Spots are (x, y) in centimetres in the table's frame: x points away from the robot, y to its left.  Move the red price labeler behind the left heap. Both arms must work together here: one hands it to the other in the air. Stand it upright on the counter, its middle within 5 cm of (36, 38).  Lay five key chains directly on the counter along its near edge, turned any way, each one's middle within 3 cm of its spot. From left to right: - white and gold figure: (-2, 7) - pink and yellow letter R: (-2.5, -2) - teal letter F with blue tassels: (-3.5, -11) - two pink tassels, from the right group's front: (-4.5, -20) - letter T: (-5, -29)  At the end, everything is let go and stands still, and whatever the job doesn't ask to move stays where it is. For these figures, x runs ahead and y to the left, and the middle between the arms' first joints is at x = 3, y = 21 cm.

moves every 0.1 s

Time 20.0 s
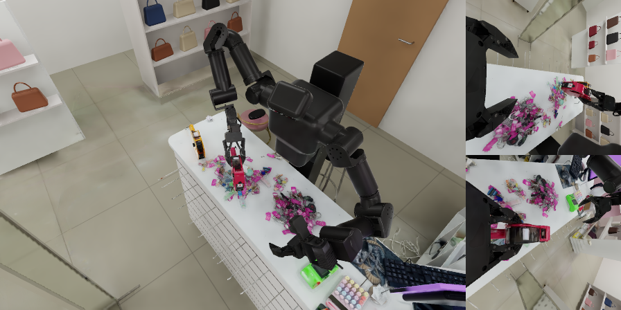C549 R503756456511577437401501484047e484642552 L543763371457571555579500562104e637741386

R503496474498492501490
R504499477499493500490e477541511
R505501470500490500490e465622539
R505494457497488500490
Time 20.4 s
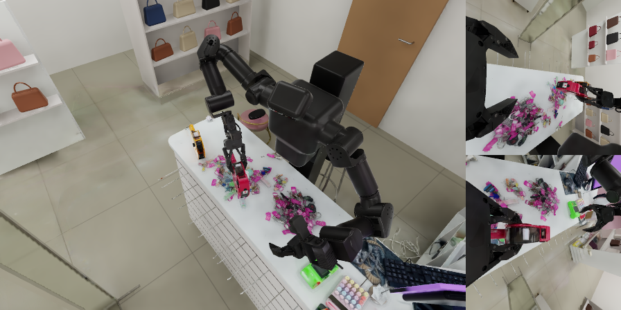C549 R505758449518578441404501473047e474666555 L543763371457571555579500562104e637741386

R501491466496492500490e484684496
R506488455496488500490e482651455
R512487447496485500490e479607428
R512486444495484501490e479556424
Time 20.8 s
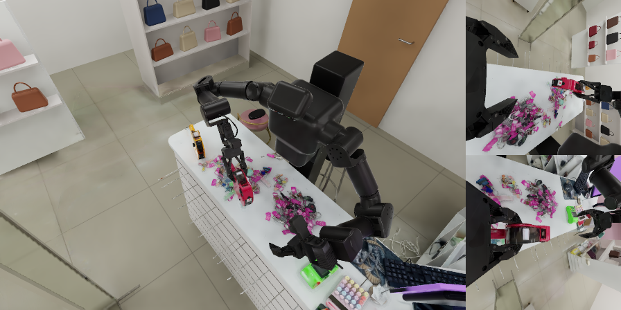C549 R507757435527577442409502459047e468712546 L543763371457571555579500562104e637741386

R505489467496491501490
R503496476499493501490
R505500470500491501490
R508498462499490500490e488497457
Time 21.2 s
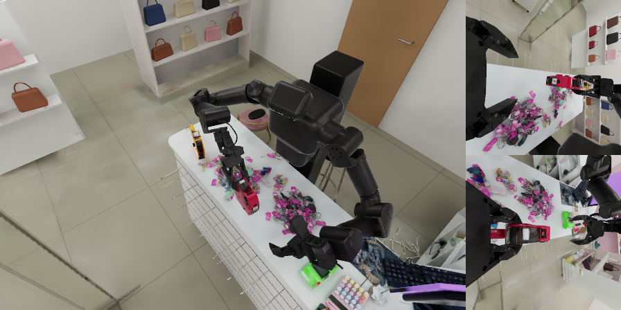C549 R510756422534576445415501448047e464718529 L543763371457571555579500562104e637741386

R505498478500494500490e490489476
R505498478500496501490
R510499471500495501490
R514499466499494501490
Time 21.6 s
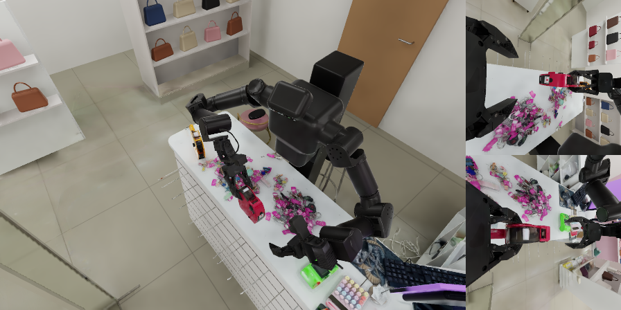C549 R514756412538576448419501441047e462717516 L543763371457571555579500562104e637741386

R508499479499496501490e496491477
R511499481e497490477
R514500474500499501490
R520499469
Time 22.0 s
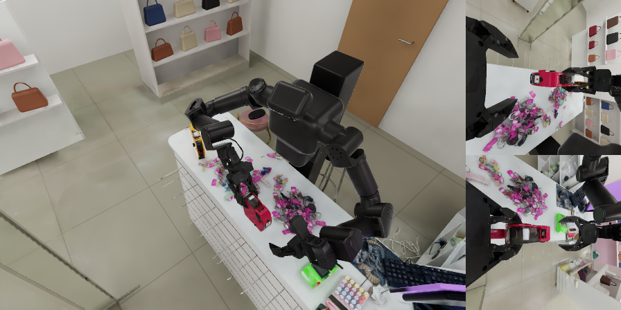C549 R520756402540576449421500439047e462716504 L543763371457571555579500562104e637741386

R512499481
R512498482e501491477
R515500477e503489471
R516498476
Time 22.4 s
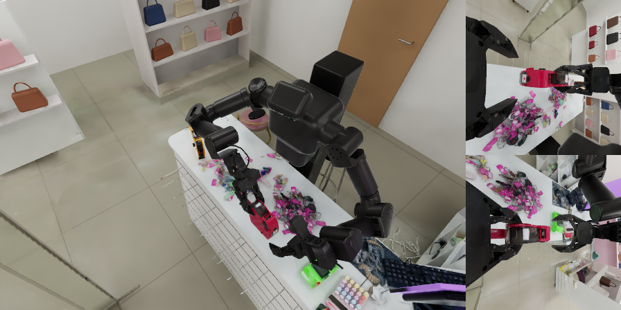C549 R526756394540576449421500439047e463714494 L543763371457571555579500562104e637741386

R514499480
R512499484
R509499487e502490484
R506500491e499487490
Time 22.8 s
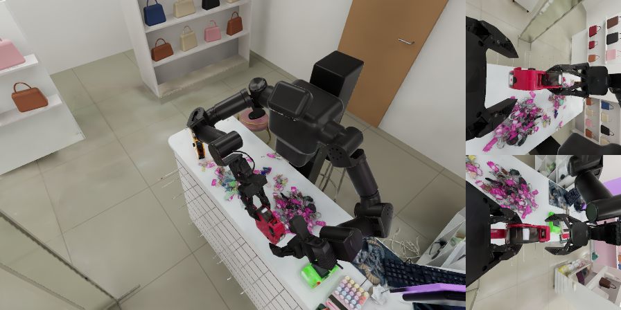C549 R531756388541576449421501438047e466714486 L543763371457571555579500562104e637741386

R502499491
R503499492
R504499493
R503499494
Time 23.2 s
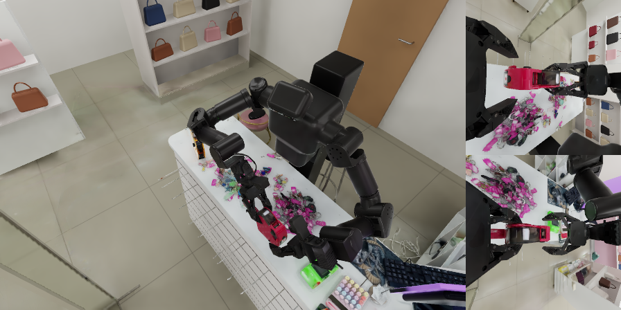C549 R532756386540576449421500438047e466712484 L543763371457571555579500562104e637741386

R503499494e500492493
R503499494e500491493
R502499493
R501499495
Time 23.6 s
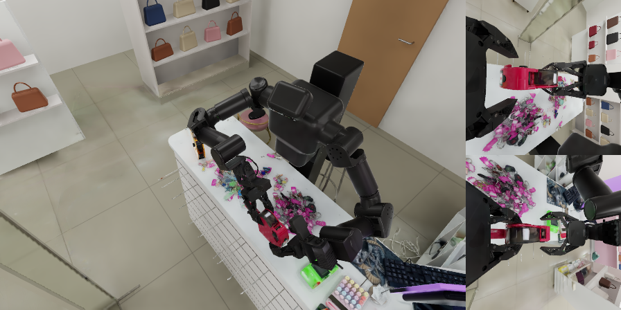C549 R534756384540576449421500438047e466710482 L543763371457571555579500562104e637741386

R501499498
hold
hold
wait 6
L500500500500500500460
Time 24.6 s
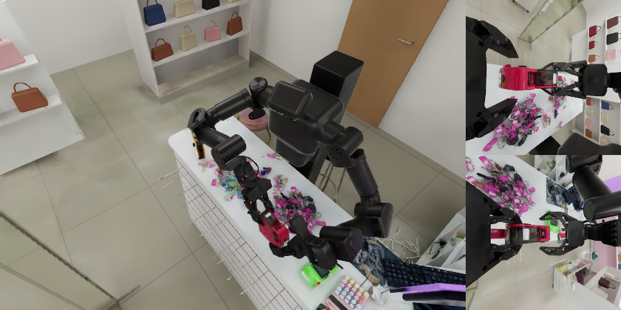C549 R534756383540576449421500438047e467710481 L543763371457571556579500562101e637741386

L500501500500500500460
L500501500500500500460e507492495
L500500500500500500460e507492495
L502502500500500499460
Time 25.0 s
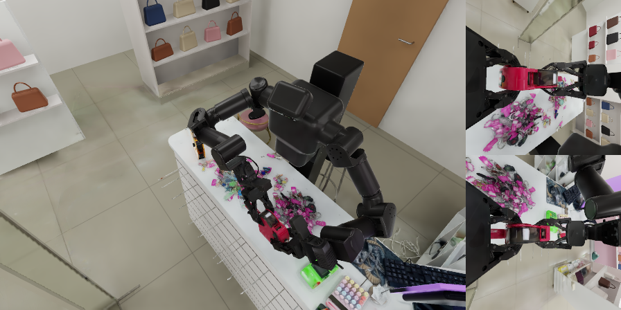C549 R534756383540576449421500438047e467710481 L543763371457571555579500562051e638739385

L500501501501500500460
L499500501501500501460
L499500501500500501460
L500499500500500500460
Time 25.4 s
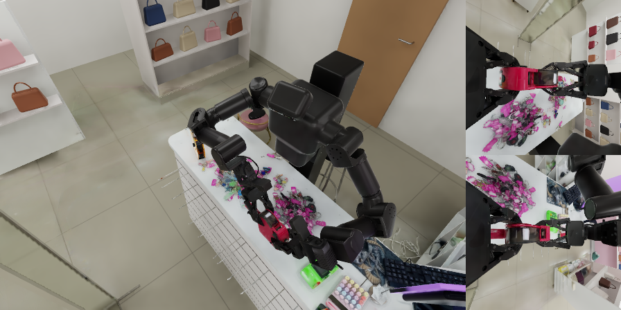C549 R534756383540576449421500438047e467710481 L543764371456571556579500562047e638739385

hold
hold
hold
hold
R500500500500500500532
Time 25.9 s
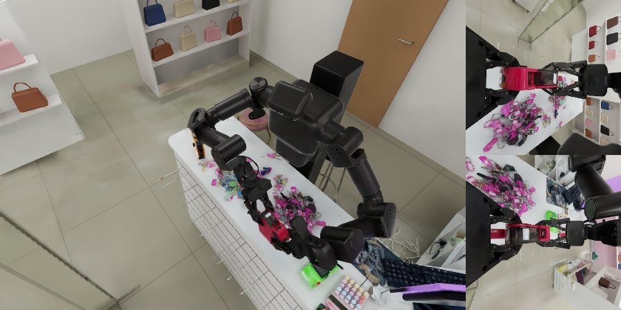C549 R534756383540576449421500439048e467710481 L543763371457571556579500562047e638739385

R500500500500500500532
R499500500501500500528
R500502501501500500512
R500502501
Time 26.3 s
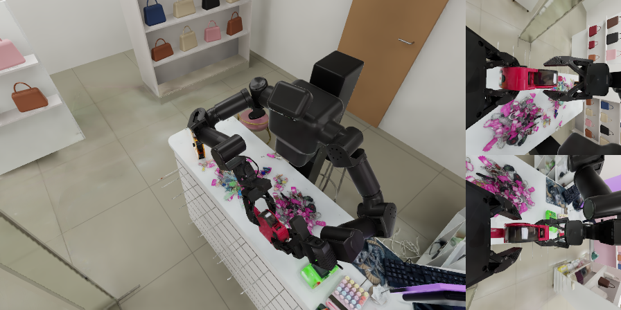C549 R534755383540576449421500439077e467710481 L543763371457571556579500562047e639739385

R500502501
R500502502
R500502501
R499498503 L501504498
R497494505 L503509496
R495491504 L504512495e512488495
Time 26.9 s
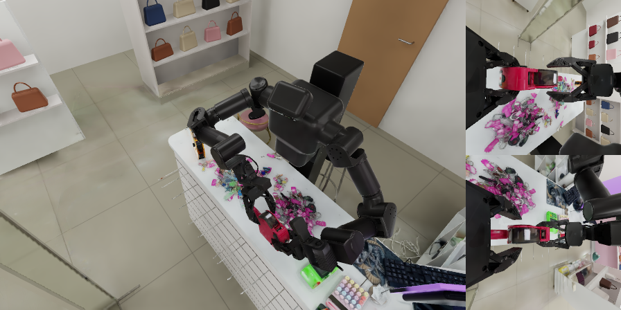C549 R534754385540576450421501438077e466709482 L543765371456570556579500562047e639739385

R494490503 L504512495e514484493
R494490504 L508514495
R494490504e493487506 L506514496
R494490504e493486506 L504513496e509487494
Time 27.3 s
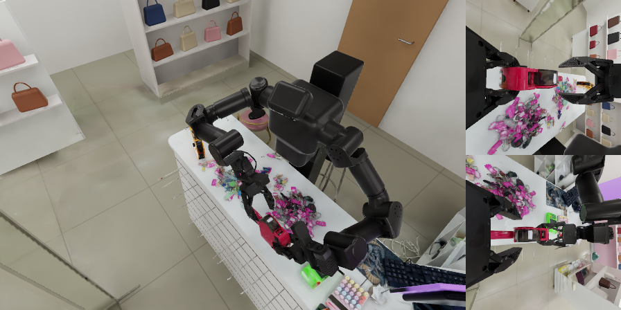C549 R532751387541576450421501438077e464707484 L545769369456570556579500562047e642735383

R493491503 L504513496e510483492
R495491503 L508514495
R495491504 L506513496
R496493502 L503508498
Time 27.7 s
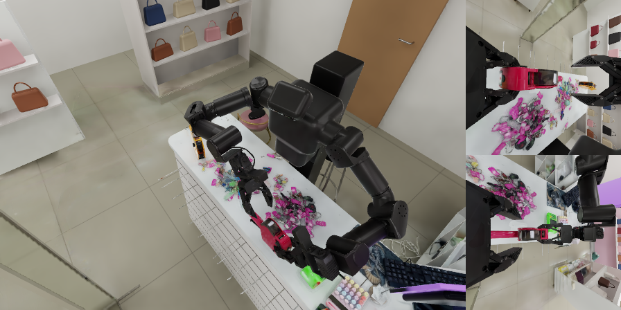C549 R530748388540576449421501438077e463704485 L547773367457571556579500562047e645731382

R496494501 L502508498e505489494
R496493502 L502509498e505487493
R496493503e496489505 L506510497
R497493502e496489505 L503508498
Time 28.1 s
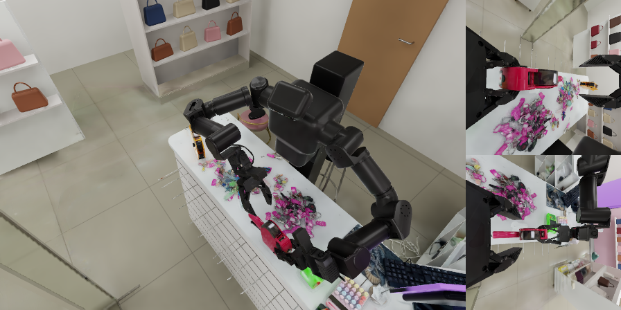C549 R529746390540576449421501438077e462702487 L548776366457571556579500562047e646728380

R496494501 L502508498
R497495502 L501507498
R497495502 L501506499e502494497
R497495501 L501505499e502493496
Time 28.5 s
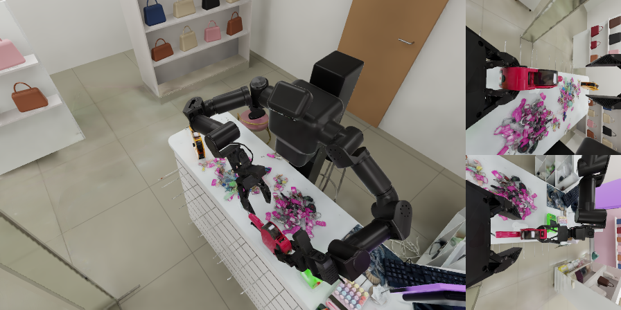C549 R528745391540576449421501439077e461700488 L548779365456571556579500562047e646728380

R497495501 L502506499
R498495501 L500505500
R498495501 L500505500
R498496501 L500505499
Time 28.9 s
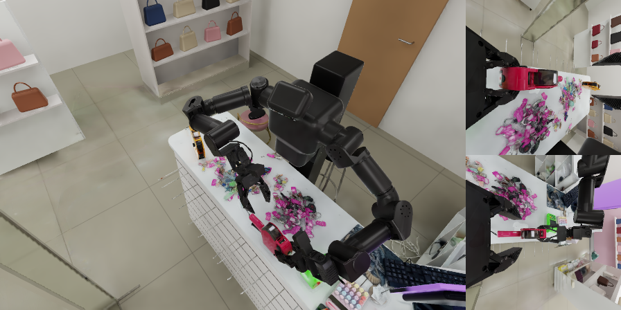C549 R528744391540576449421501439077e461699488 L548780365457571556579500562047e646727379

R498496501 L500504499
R498496501e497491503 L500504500e501496498
R498496501e497491504 L500505500e501496498
R497496501 L501505500
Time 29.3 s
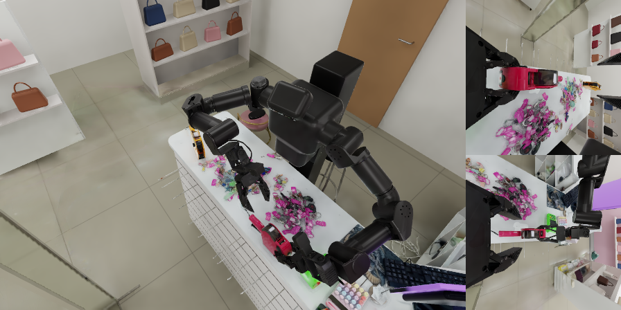C549 R527743392540576449421501439077e460697489 L548782365457571556579500562047e646727379

R499496501 L500504500
R499496501 L500504500
R498496501 L500505500
R498496501 L500504500
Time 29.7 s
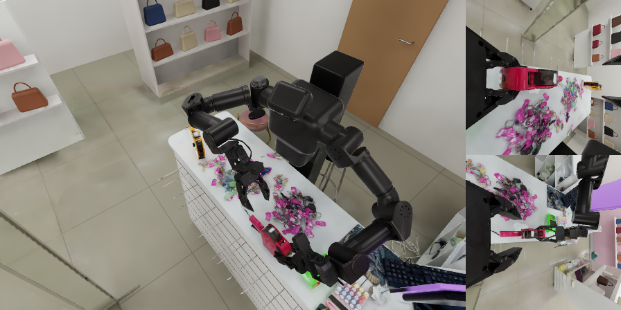C549 R527742393540576449421501439077e460697490 L549783365457571556579499562047e646727379

R499497500 L500502500500500500534
R499498500 L499501500500500501534
R499498500 L500501500500500500530
R499498499 L501502500500500500513
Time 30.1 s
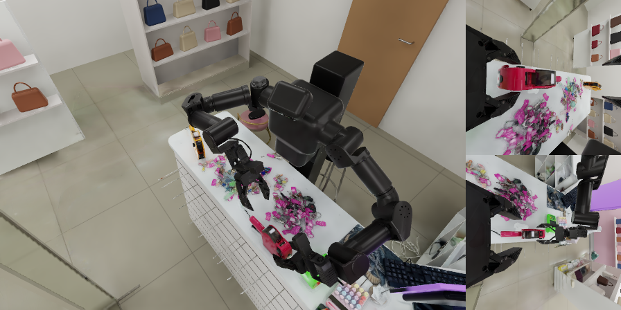C549 R527741393540576449421501439077e459697490 L548783365456570556579500562078e646727379

L501502500
L501502500
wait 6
L513482482e504489495
L536444453e510468486
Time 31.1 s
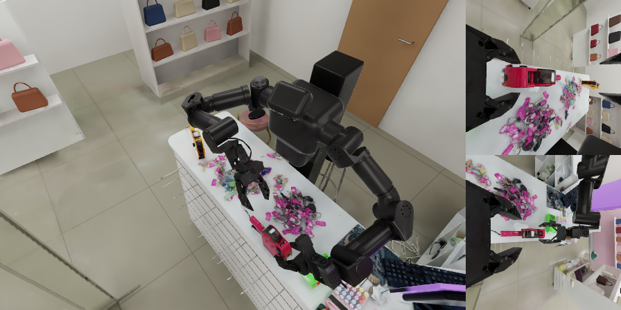C549 R527741393540576449421500439077e459696490 L553778361457569558579499561079e647725378

L540432444e511461484
L521462467497498499500e506477491
L505491492
hold
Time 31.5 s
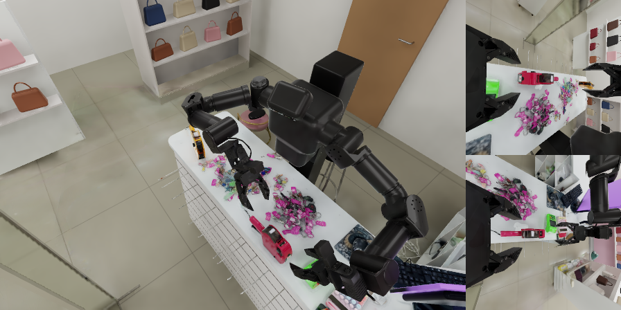C549 R527741393540576449421500439077e459696490 L560764349456571555578500562079e649716375

hold
hold
R498504508500495501486
R497507516500491502486
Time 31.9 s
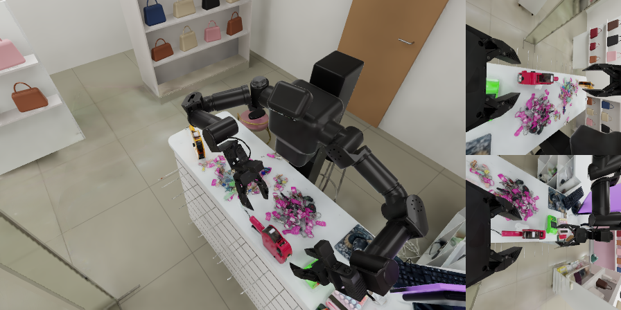C549 R526742395542577451424499435071e459696492 L560764349456571556578500562079e649716375

R496512525500487503489
R495514531500483503500
R496510522501490502500
R496511522501490502500
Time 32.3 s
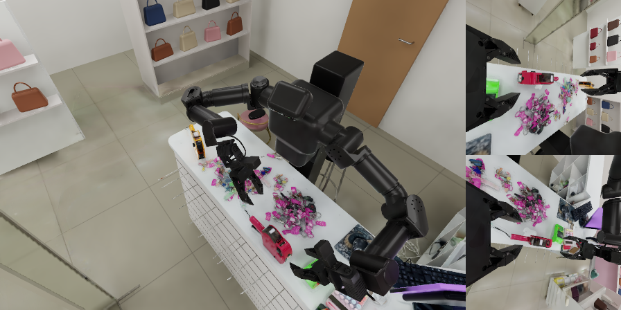C549 R524746404547578459438497421064e457695501 L560764350456571556578500562079e649716375

R496513529500484503500
R496512522500490502500
R497511522500490502500
R496513529500484503500
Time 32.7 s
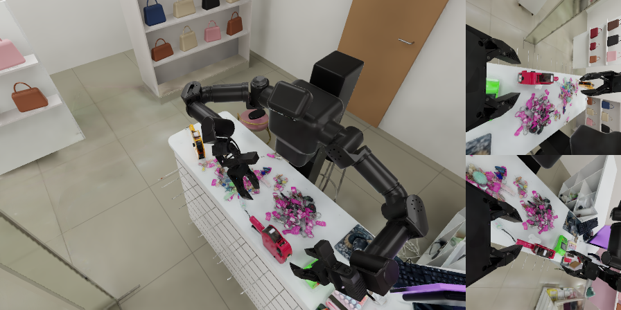C549 R523749412551580467452494412064e456694508 L560764350456571556578500562079e649716375

R496511522501490502500
R496511522501490502500
R496512529500484503500
R497511521501490502500
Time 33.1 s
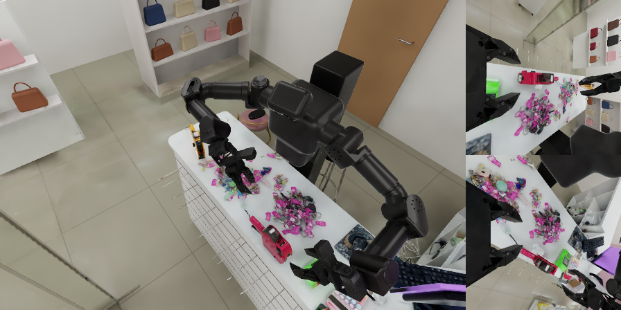C549 R520755423553582478472493404064e455693516 L560764350456571556578500562079e649716375

R497511522501490502500
R496512530500484503500
R497510521501490501500
R496510521501490501500
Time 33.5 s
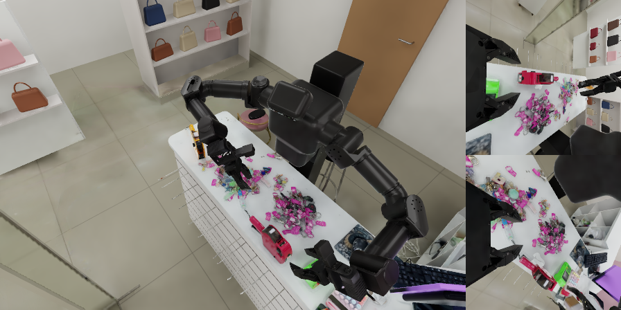C549 R519758432553584488490492401064e456694520 L560764350456571556578500562079e649716375

R494513529500484503500
R497511521501490501500
R498511521501490501500
R495514530500484503500e501498510
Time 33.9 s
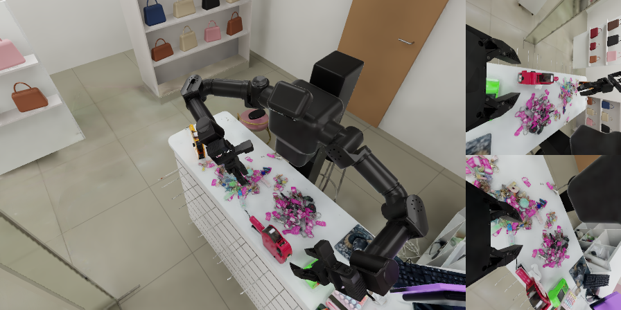C549 R517763442551586498510492401064e456694524 L560764350456571556578500562079e649716375

R497511522501490501500e501497507
R495510521501490502500
R494512529500484503500
R497509520500490501500
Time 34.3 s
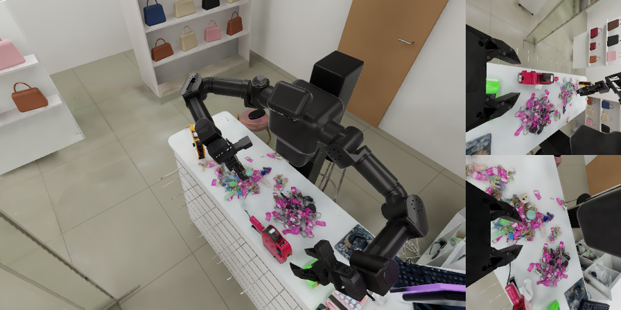C549 R514767452547588507528492404064e457694527 L560764350456571556578500562079e649716375

R497510521501490501500
R495513530501484503500
R498510521501490501500
R498510521500490501500
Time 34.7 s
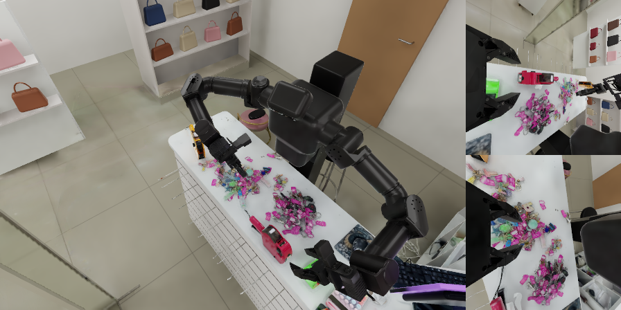C549 R512771461541590515545494411064e457695529 L560764350456571556578500562079e649716375

R495514530500485503500
R498510522501490501500
R499509522501489501500
R496512527501485502500
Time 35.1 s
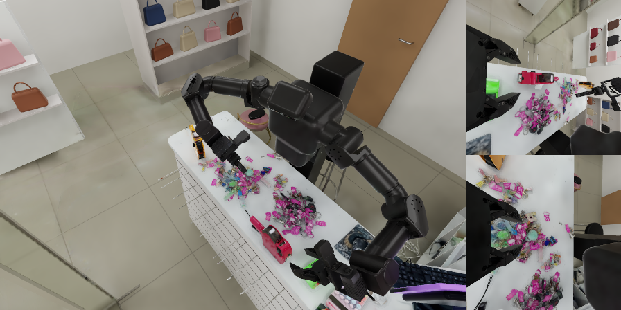C549 R510775470534591522561496421064e458695530 L560764350456571556578500562079e649716375

R499509522501490501500
R499508518501492501500
R498508520501490501500
R500507519501491500500
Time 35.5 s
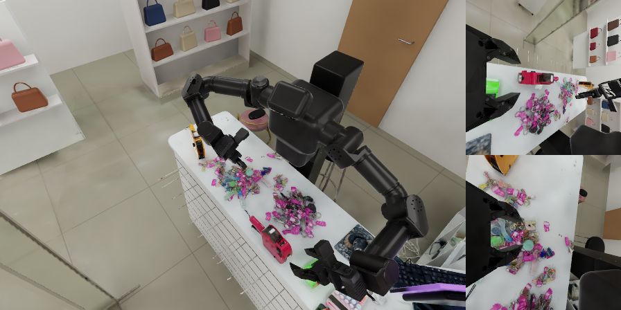C549 R508779478528592527572498430064e458696532 L560764350456571556578500562079e649716375

R500506515500493500500
R501504511500495500500
R501503510501496500500e499496500
R501503509501496500500e499496499
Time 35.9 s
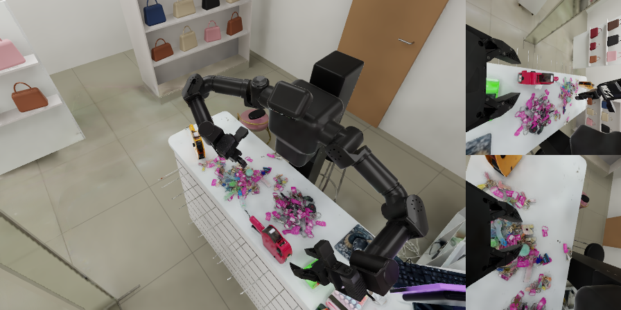C549 R508780482525592529576499436064e458696532 L560764350456571556578500562079e649716375

R500502507500496501500
R501502507500497500500
R501502507500497500500
R500503507500496500500
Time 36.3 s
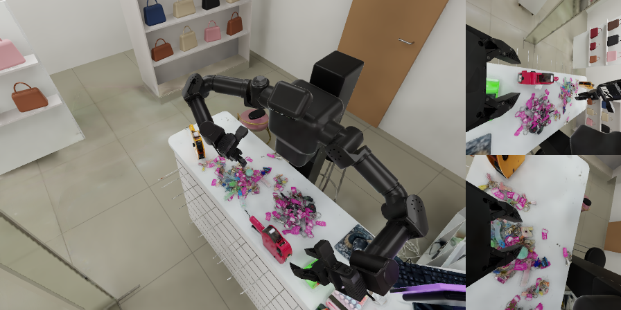C549 R507781484523593529579500439064e458695533 L560764350456571556578500562079e649716375

R501502506
R502501504
R501501503
R501501503
R502501503
R502501502
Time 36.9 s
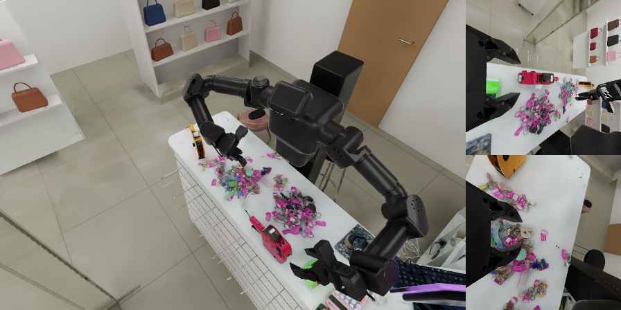C549 R507782485522593530580500441064e458696533 L560764350456571556578500562079e649716375

R501500502
hold
hold
hold
hold
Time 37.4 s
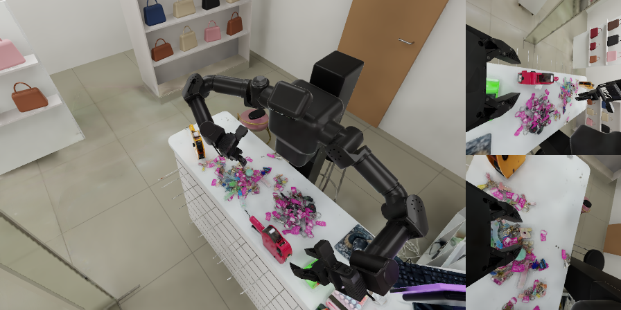C549 R507782485523593530580500441064e458696533 L560764350456571556578500562079e649716375

R503509506500500500487
R506519511500500500487
R508522514501500500491
R507521513
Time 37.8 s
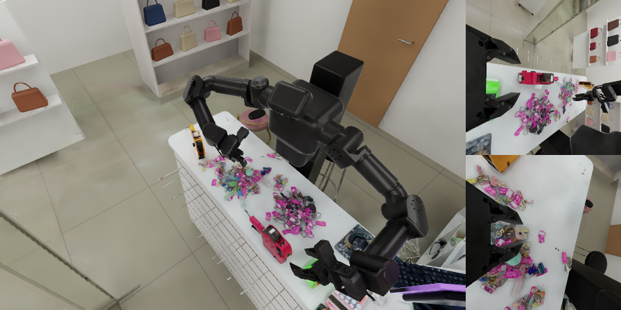C549 R509789489522593530581500441052e459698534 L560764350456571556578500562079e649716375

R506518509
R505515507
R503511504
R502507502
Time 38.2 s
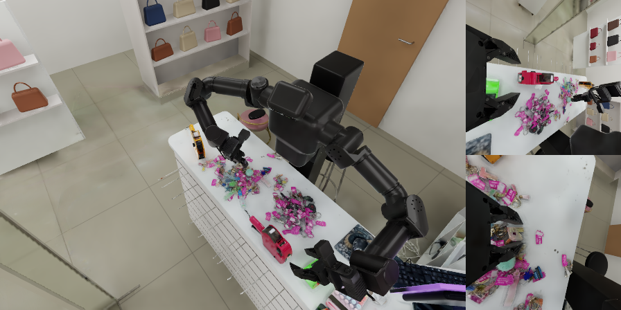C549 R511794491522593531581500441052e459700535 L560764350456571556578500562079e649716375

R500503500500501500460
R499501500500501500460
R499501499500501500460
R499501499500500500464
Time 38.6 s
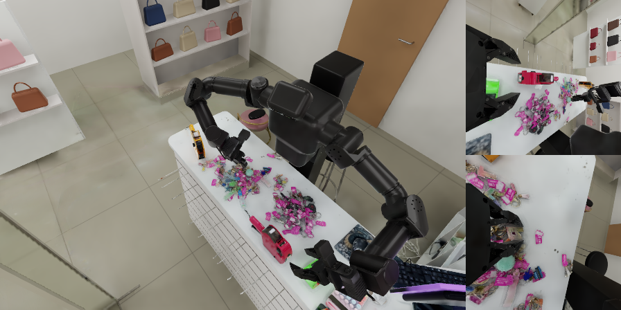C549 R511794492523592530581500441037e460700535 L560764350456571556578500562079e649716375

R498501500500500500464
R498501499500501500464
R500494502
R501487505
